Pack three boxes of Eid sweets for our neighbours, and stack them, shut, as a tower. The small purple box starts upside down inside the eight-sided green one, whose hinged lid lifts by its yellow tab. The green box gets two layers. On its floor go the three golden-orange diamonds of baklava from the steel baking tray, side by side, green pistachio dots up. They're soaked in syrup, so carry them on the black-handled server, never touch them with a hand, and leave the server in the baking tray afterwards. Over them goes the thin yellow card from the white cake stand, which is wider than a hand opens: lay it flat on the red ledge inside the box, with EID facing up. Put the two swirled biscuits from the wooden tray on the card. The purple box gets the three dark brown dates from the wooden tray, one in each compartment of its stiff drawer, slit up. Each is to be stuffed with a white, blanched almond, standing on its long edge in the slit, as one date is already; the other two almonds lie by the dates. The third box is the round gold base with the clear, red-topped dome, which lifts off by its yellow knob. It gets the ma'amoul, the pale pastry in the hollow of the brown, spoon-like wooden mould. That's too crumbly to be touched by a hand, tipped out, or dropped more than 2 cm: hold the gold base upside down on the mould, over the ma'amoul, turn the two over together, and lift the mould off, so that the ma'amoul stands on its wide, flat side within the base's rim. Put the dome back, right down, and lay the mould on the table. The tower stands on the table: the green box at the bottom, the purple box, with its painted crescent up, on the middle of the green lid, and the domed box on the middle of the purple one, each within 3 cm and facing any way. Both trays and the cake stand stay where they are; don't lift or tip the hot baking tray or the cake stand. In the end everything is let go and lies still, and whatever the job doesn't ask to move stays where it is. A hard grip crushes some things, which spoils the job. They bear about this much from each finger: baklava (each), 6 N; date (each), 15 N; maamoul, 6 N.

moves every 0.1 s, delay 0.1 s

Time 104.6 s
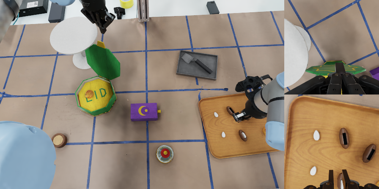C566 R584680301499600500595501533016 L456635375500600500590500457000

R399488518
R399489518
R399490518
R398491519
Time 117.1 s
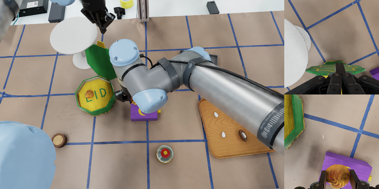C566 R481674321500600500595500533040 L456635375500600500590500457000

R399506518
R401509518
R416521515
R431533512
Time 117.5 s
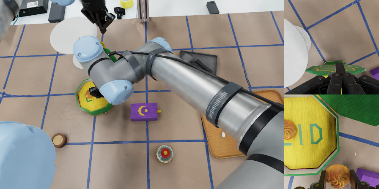C566 R457676326500600500595500533040 L456635375500600500590500457000

R453540508
R470544505
R484536503
R492527502
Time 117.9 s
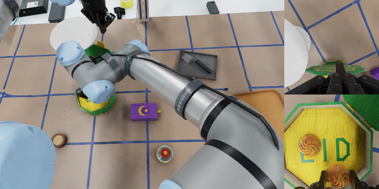C566 R444684328500600500595500533040 L456635375500600500590500457000

R496517501
R498509501
R499505500499500500515
R500503500499500500515
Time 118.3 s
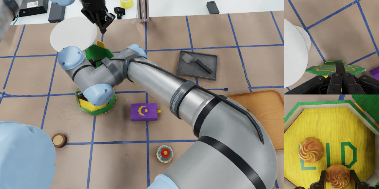C566 R442689329500600500595500533040 L456635375500600500590500457000

R500501500499500500515
R500500500500500500515
R500499501500500500514
hold
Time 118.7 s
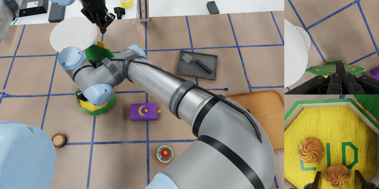C566 R442690328500600500595500533054 L456635375500600500590500457000

hold
R500488500
R500477500
R508461498501496502475
R515446497502492503475
R536452493504482506475
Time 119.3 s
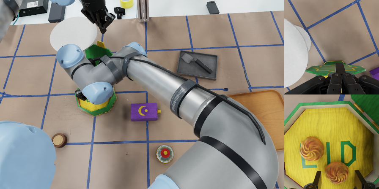C566 R443686329500600500594500533054 L456635375500600500590500457000

R554464489506473509490
R569477486508466511485 L500512500
R578487484509461512500 L500524500
R583495483509459513500 L500539500
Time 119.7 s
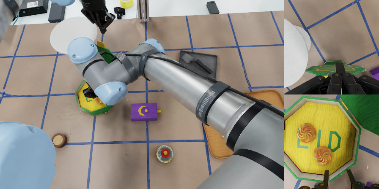C566 R454676327493600503586504551029 L456635375500600500590500457000

R585500482510458513500 L500549500
R586506482510457513500 L492540485
R586510482510457514500 L485527469
R586514481510457514500 L476511451
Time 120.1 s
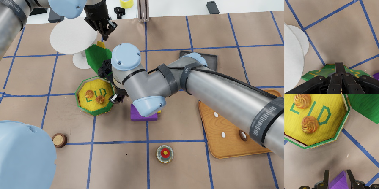C566 R474676323481598506563508578029 L456645374500600500590500456000

R586518481510457514500 L469496439
R585521481510457514500 L465496430
R585523481510458514500 L463498426
R575521483509463512500 L463507424
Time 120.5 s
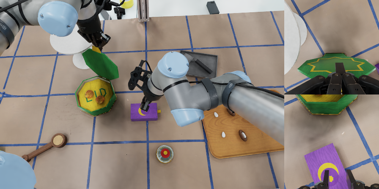C566 R495680319468595504530507595029 L450646361500600500590500456000

R566519485508467511500 L463516424
R546513489506477508500 L464527427
R529508492504485505500 L466536430
R516504495502492503500 L469546436
